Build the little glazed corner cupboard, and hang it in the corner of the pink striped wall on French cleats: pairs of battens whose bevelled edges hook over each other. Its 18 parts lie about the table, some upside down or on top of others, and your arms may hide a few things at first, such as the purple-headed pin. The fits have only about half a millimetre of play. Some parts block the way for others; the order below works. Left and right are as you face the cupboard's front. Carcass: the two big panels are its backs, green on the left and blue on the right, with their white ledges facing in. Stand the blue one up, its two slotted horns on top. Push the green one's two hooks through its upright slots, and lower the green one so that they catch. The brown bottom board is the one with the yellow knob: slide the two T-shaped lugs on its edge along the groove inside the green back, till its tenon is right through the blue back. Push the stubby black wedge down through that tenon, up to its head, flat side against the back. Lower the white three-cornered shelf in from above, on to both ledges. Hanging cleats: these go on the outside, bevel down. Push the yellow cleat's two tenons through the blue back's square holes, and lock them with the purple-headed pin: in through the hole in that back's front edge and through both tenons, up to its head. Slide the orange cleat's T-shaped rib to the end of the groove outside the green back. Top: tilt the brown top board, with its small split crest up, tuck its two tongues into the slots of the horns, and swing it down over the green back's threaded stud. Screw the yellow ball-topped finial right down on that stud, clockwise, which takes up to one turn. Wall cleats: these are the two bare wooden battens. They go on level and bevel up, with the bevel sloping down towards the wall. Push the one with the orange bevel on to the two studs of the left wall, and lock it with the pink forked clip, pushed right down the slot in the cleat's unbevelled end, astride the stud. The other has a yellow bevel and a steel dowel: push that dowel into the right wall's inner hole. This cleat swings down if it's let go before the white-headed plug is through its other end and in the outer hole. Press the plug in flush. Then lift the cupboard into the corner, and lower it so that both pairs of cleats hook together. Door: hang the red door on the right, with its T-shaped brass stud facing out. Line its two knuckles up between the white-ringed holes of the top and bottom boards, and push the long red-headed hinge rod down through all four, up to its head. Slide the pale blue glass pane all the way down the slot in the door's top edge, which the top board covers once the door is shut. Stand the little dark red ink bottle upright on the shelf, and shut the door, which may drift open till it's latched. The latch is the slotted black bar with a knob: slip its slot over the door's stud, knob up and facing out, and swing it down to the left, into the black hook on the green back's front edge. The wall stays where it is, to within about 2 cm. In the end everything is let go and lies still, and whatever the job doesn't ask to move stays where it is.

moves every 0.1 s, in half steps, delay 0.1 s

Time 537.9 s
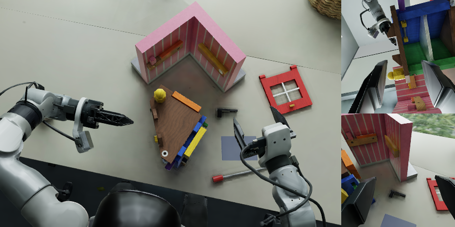C575 R544692301472528592595499530080e562685214 L479698295598504479500598521045e423664276

L519486476497500491500e480522479
L517484477501500491500e479518476
L514482478504498494500e478514474
L512480479505500496500e480512473
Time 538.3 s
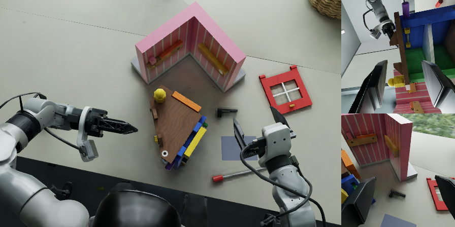C575 R544692301472528592595499530080e562685214 L481698291598501480503598518045e419667272

L508480480506500500500e480510473
L506480481509500501500e482506474
L502482482511500502500e482502474
L501484485511500502500e486500479
